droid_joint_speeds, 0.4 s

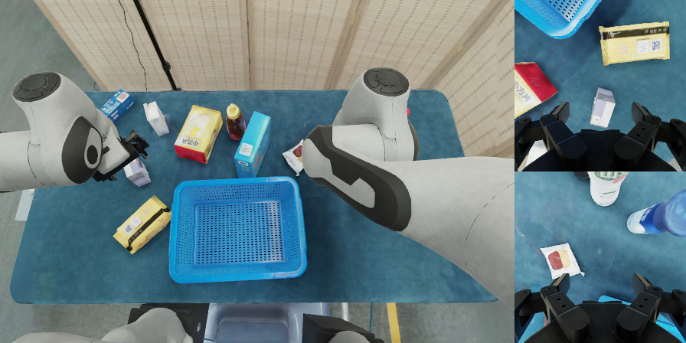R joints 8 0 3 -139 0 140 28, 475 -160 168, 0 1 -100, -88 -47 0, 85. L joints -3 -10 20 -150 6 141 99, 410 372 172, 1 1 -100, -74 67 0, 85. Camera 170 6 843, 36 4 -93, 11 -99 0

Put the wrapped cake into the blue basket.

[0.06, 0.77, 0.07, 0.58, -0.12, 0.19, -0.34, 0.00, -0.01, 0.55, 0.12, 0.26, -0.35, 0.24, 0.94, 0.00]
